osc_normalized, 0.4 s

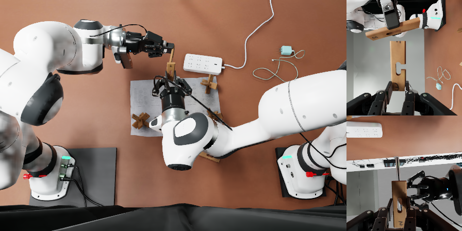R 261 26 320, 97 6 -24, -5 100 7, 27. L 375 26 313, -18 -98 0, 1 0 -100, 27. Camera -165 29 1102, 33 -1 -94, -1 -100 1

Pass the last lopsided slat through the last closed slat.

[0.051, -0.011, 0.010, 0.000, 0.000, 0.000, 0.99, 0.000, 0.000, 0.000, 0.000, 0.000, 0.000, 0.99]
